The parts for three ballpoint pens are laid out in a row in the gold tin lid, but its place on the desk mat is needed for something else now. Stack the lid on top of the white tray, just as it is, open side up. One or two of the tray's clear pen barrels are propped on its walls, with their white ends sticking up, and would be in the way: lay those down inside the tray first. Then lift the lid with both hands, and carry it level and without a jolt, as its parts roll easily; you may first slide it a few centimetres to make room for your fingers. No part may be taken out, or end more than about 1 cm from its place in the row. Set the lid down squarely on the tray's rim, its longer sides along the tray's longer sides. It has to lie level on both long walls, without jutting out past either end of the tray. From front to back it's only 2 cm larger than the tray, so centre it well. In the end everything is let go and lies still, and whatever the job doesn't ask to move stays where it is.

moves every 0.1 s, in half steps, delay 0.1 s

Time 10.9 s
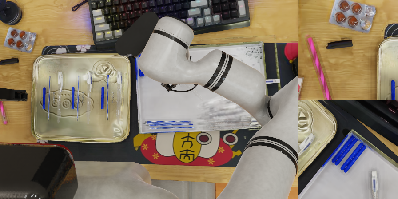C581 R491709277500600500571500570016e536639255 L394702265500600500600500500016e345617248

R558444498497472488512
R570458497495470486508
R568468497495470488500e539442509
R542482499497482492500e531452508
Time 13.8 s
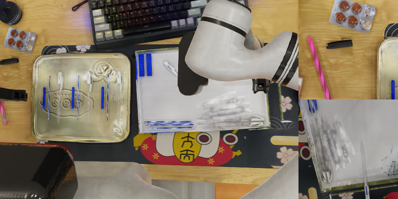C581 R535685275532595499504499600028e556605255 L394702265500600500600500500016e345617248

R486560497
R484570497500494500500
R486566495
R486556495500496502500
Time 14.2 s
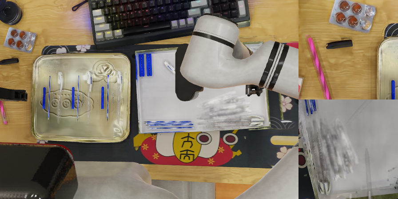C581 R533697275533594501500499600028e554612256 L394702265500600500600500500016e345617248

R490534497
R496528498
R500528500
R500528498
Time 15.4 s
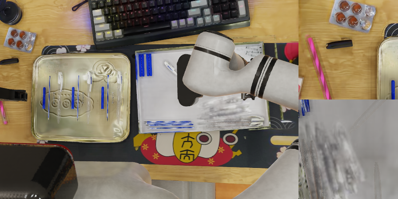C581 R533712274532595501499499600028e553621254 L394702265500600500600500500016e345617248

R498502500498498500493
R498502498500500500486e498510496
R498502498500500500487e500510496
R500502498500500500489
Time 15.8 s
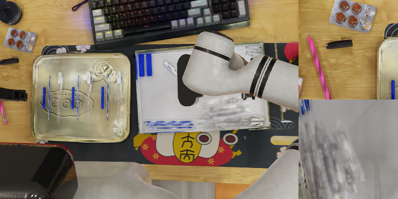C581 R533712274533595501498500600014e553621254 L394702265500600500600500500016e345617248

R500500500500500500492
R500500500500500500494
R500500500500500500495
R500500500500500500495
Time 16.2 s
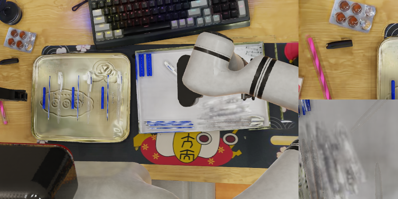C581 R533712274533595501498500600008e553621254 L394702265500600500600500500016e345617248

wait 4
R500486500
R500474500
R496470500502512504493
R492472499503522508493
R492486499505528510493
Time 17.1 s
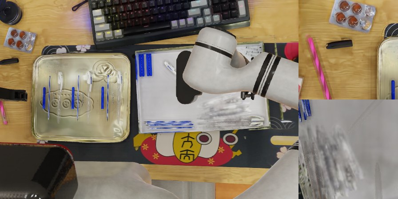C581 R532707274530595500503499600008e554620253 L394702265500600500600500500016e345617248

R490498495505532512493
R488502495505534514493
R488502495505534514493
R490502495503534512493
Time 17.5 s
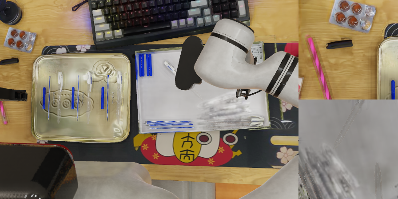C581 R529706274519598498530496595008e558620249 L394702265500600500600500500016e345617248

R488502495503534512493
R488502497505534514493e514516471
R488502497505532514493e515518467
R486504493505532514493 L502514502
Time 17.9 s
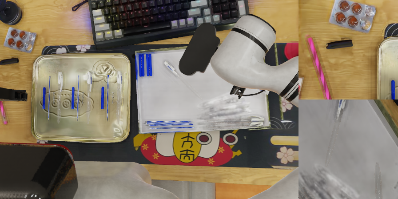C581 R527706274510599498550497587008e560621244 L394702265499600500600501500016e346617248

R484506495505532514493 L504528504
R490518495501524508493 L506538502
R494526498502514504493 L506536502
R494526498502508504493 L504530502
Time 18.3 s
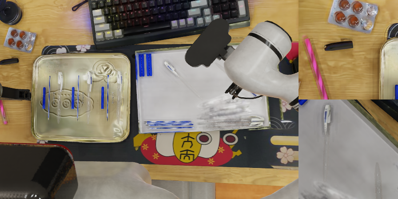C581 R525709273502600500566499575008e562624239 L394707266499600500600501500016e346620247

R496520498500506504493 L504526502
R498516500500506502493 L504522500
R498510500 L504514500
R498512498 L502512500
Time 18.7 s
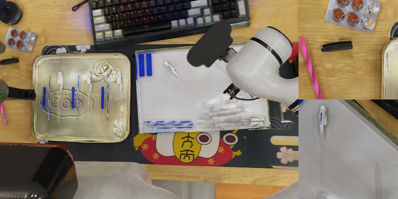C581 R524713273501600500569500572008e562627237 L394712267499600500600501500016e347623247

R500514500 L502514500
R500516500 L502516498
R498516500 L502516498
R498510500 L502510498
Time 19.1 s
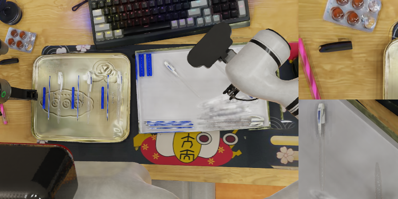C581 R524716273501600500569500572008e561628237 L394715267499600500600501500016e348625246

L502504500
hold
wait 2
R500500500500500500514 L502500500500502498494
R500500500500500500508 L502500500500502500494
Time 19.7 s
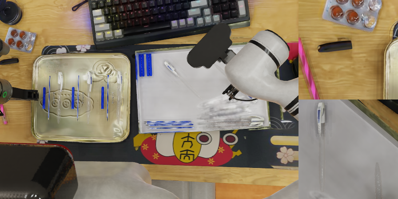C581 R524716273501600500569500572009e561629237 L395716267500600500600500499015e348625246

R500500500500500500505 L500500500500500500491
L500500500500500500493
L500500500500500500495
hold
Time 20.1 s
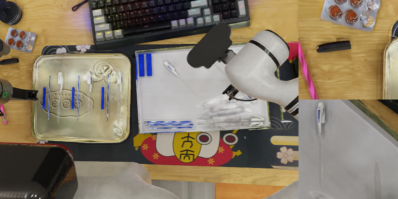C581 R524716273501600500569500572016e561629237 L395716267500600500600500499002e348625246

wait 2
R500488500 L498500500
R500476500 L496500500
R494452500502502500500 L492500499
R490434499500504500500 L490500499
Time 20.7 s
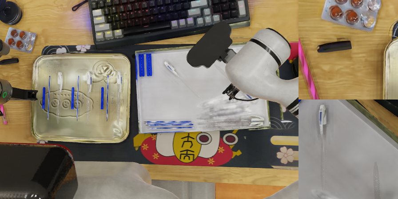C581 R524713273500600500570500572016e561627237 L394716267500600500600500499002e347625246

R494448500 L492500499
R470472498500510500500 L492500499
R442486492500520500500 L492500499
R428488495502518502500 L492500499
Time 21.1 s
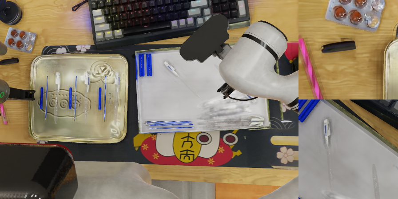C581 R519704272501600500575500566016e560625242 L393716267500600500600500499002e346625245

R430492495500518500500 L494500500
R428496495500520500500e443538542 L496500500
R424498494500520500500e439540539 L496500500
R422498492500520502500
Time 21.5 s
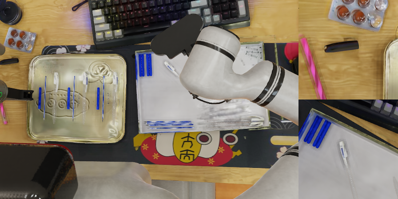C581 R505703271501600500586499552016e551630250 L392716267500600500600500499002e346624244

R424498492500520502500
R426498492500520500500
R426498492500520500500
R424498492500520500500
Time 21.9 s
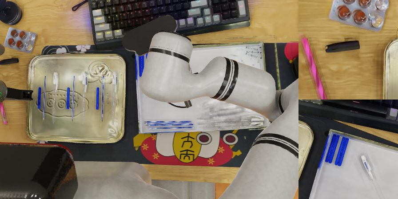C581 R490702270500600500593500536016e537635257 L391716267500600500600500499002e346624244

R426500492500520500500e435500531
R427498490502520500500e438494529
R426496492502520502500
R430498493500518502500
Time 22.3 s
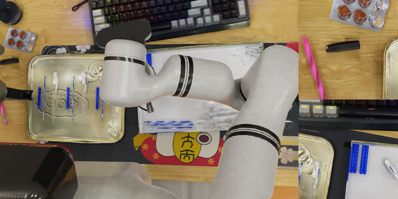C581 R475702268500600500598500519016e524636263 L391716267500600500600500499002e346624244

R456500495500510500500
R464498495500508500500
R464498495500512500500e471480518
R462498495500510500500e473474518
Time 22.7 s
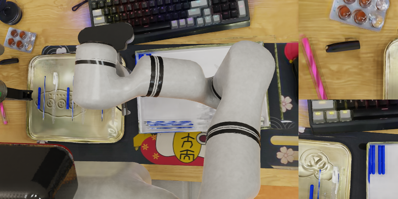C581 R465702267500600500600500509016e515636265 L391716267500600500600500499002e346624244

R472498500500508500500
R478498498500506500500
R480498496500504500500
R488498499
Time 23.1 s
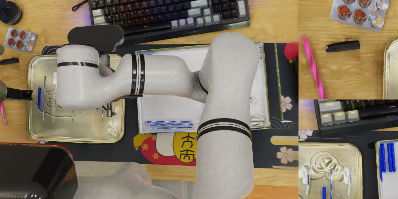C581 R460702267500600500600500503016e510633267 L391716267500600500600500499002e346624244

R490500499500504500500e495482510
R488500499e493480512
R486498501500504500500
R486498499500506500500
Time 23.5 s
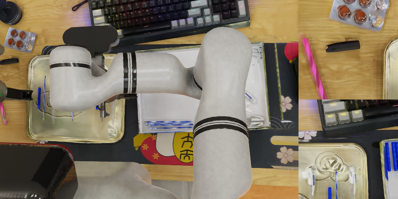C581 R457702266500600500600500501016e508631268 L391716267500600500600500499002e346624244

R488498497
R496500500
R498500500e502492504
Re502490504
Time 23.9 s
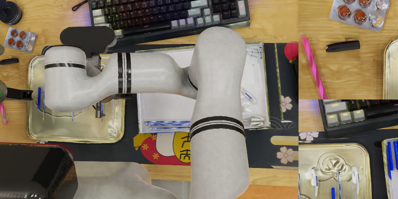C581 R456702266500600500600500499016e506631268 L391716267500600500600500499002e346624244

hold
hold
hold
R500514500
R500528498
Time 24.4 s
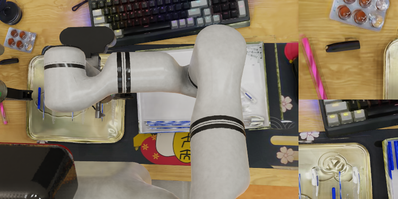C581 R456703266500600500600500499016e507630269 L391716267500600500600500499002e346624244

R500536496
R498534496
R498530498
R498524498
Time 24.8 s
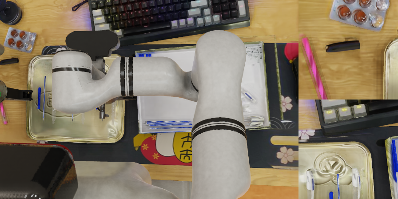C581 R456709266501600500600499499016e507633267 L391716267500600500600500499002e346624244

R498520498e504494504
R498514498e503488508
R500510502
R500512500
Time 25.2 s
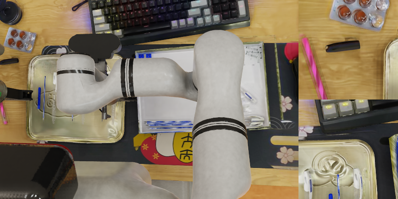C581 R456713266500600500600500499016e508633267 L391716267500600500600500499002e346624244

R500514500
R498514498
R498510498
R498504498500500500493e502490506
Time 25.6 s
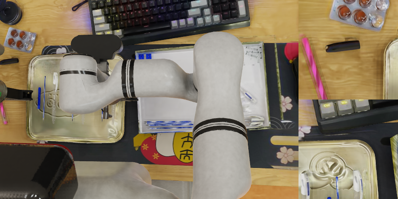C581 R456715266500600500600500498016e508633267 L391716267500600500600500499002e346624244

R500500498500500500493e502488506
R500498502500500500491
R500500500500500500493
hold
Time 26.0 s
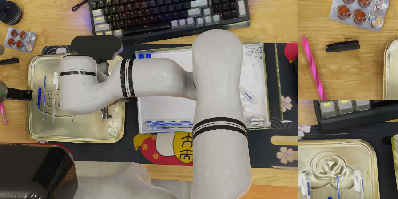C581 R456716266500600500600500498003e508632268 L392716267500600500600500499002e346624244

hold
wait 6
R500494500 L500494500
R500486500 L500486500
R500474502 L498474502
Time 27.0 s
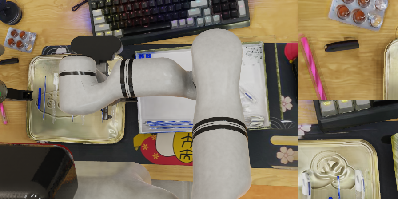C581 R456715265501600500600499498002e508632268 L392715266500600500600500499002e346624244

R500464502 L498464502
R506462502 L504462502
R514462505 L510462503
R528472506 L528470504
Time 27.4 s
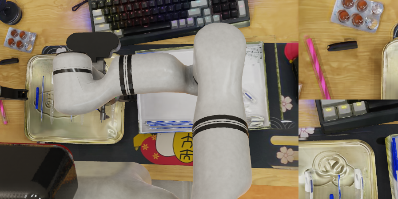C581 R457708265501600500600499498001e509629269 L392708266499600500600501499000e346620246

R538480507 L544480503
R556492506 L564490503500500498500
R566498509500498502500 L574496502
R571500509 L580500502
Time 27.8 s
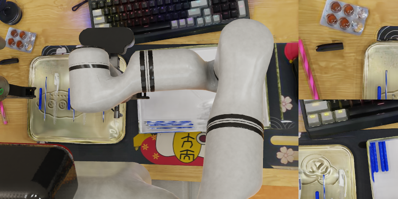C581 R468704267500600500600500500000e519627269 L402704267499600500600501501000e353621254

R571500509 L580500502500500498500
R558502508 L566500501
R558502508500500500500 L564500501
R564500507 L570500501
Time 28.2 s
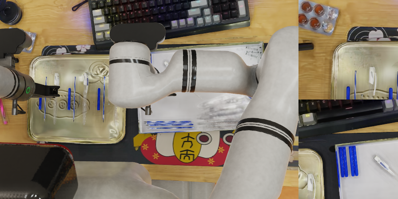C581 R481705268500600500600500501000e533625266 L415705268499600500600501503000e365625262

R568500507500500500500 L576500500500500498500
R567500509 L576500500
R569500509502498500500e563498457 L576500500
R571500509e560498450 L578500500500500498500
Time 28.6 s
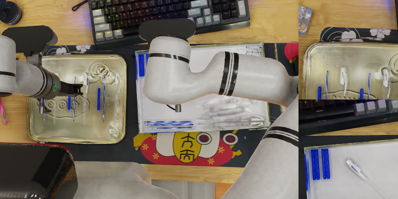C581 R493704269500600500600500503000e544623260 L428705268499600500600501504000e377627267

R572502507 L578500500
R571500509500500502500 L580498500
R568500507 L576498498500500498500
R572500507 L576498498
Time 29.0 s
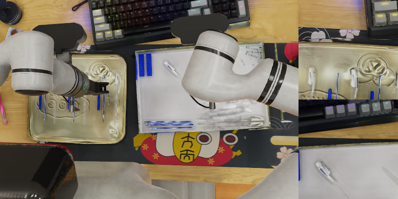C581 R510704271500600500600500505000e557620249 L445705269499600500600501505000e394627270

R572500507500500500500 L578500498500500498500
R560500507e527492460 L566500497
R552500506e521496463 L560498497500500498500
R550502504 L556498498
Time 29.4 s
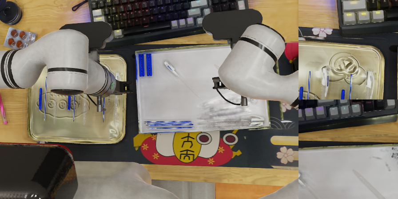C581 R521704272500600500600500506000e563617242 L456705269499600500600501506000e405626270

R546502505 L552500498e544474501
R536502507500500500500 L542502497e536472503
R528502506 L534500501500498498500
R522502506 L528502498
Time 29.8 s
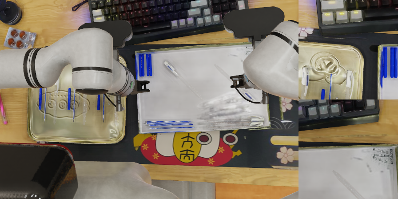C581 R530705272500600499600500506000e566615236 L464705269499600501600501506000e413623269

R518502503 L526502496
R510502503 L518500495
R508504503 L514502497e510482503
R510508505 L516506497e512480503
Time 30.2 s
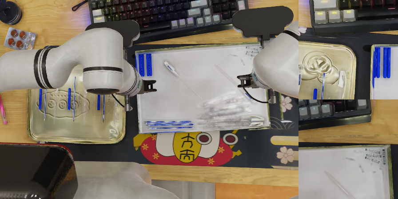C581 R533705273500600499600500506000e567614234 L468706269499600500600501507000e416621269

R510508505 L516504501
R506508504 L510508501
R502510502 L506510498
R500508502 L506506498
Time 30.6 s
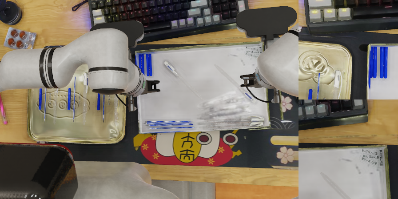C581 R534707273500600499600500505000e568615234 L469707269499600500600501507000e418620269

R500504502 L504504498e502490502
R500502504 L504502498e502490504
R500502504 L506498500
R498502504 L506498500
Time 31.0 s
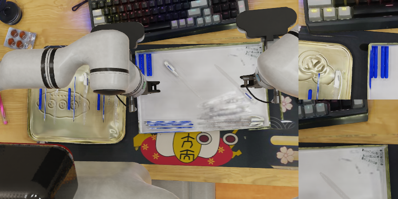C581 R534707273500600499600500505000e568615234 L469708269499600500600501507000e418619269

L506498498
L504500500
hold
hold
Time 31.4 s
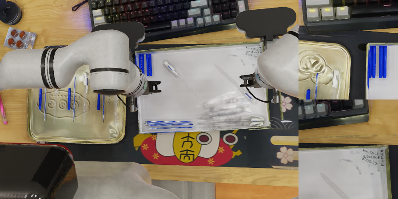C581 R534707273500600500600500505000e567615234 L470707269500600500600500507000e418619269

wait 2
R492492499500498500514 L490492499500500500515
R482484499500498500514 L482484499500500500515
R458480495500500500510 L456482499500500500512
R440478493 L436480499
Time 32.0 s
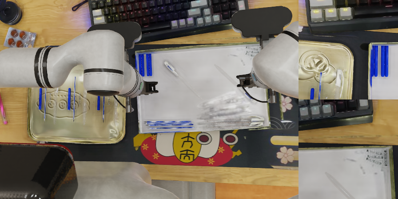C581 R531705273500600500600500506013e567615236 L467705268500600500600500506014e415618270

R448484494 L445486506
R448494496500500500500 L445494506
R436500493 L434500499500502502500
R424500492 L424502502
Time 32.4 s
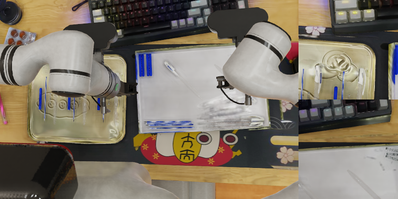C581 R518703272500600500600500504013e561618244 L454703268500600500600500505015e402617273

R426500492502500500500e455538543 L426500502
R426500492e449540542 L424500502500500500500
R426500492 L423502504
R426500492500500502500 L425502504
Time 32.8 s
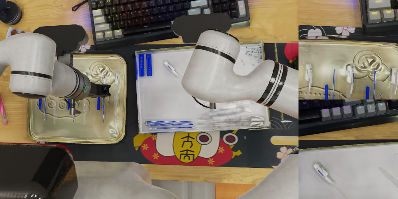C581 R505703270501600500600499502013e553624252 L441703267500600500600500503015e389618273

R426500492 L426502502500502500500
R428500493 L428502501
R428500493500500500500 L426502502
R426500492 L426502502502500500500
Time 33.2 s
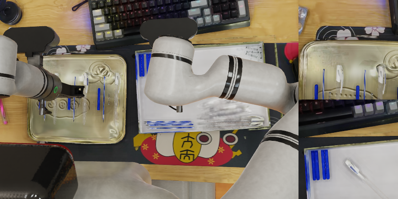C581 R490703269500600500600500501013e541628260 L426703267500600499600500502015e374617269

R427500490500500500500e424524524 L424502500
R427500490e422524518 L426502500500500502500
R425500490498502500500 L426502500
R431500491 L430500499500500500500
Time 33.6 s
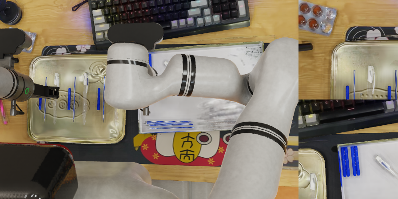C581 R475704268500600500600500500013e527632265 L411704267500600500600500500015e361614263

R458500495 L456500499
R466500495 L464500499
R466500497 L466500497
R464500493 L462500499
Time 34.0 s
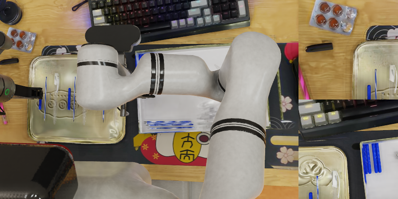C581 R466704267501600500600499499013e517633267 L402704267500600500600500499015e352611257

R470500496 L472500500500500500500
R476500496500502500500 L478500498
R480500498 L482500497
R488498499 L490500499
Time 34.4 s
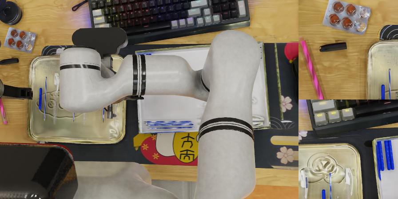C581 R460704266501600500600499499013e511632267 L396704267499600500600501499015e348609253

R490498499 L490500499
R488500499 L488500499
R484500497e491486507 L484500499
R484500497e491484509 L486500499500502500500
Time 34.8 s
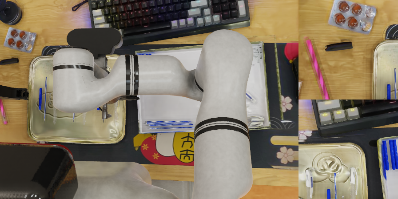C581 R458704266501600500600499499013e509632268 L394704266499600500600501499015e346608251

R492498499 L492500499
hold
hold
hold
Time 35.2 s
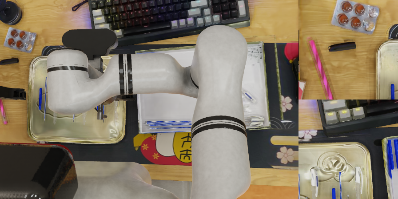C581 R456704265500600500600500499013e507630269 L392704266499600500600501498015e345608250

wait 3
R502508502 L500506500
R500514502 L500514500
R500526500 L500528500
R498534498 L500534500
R498530498 L500532500
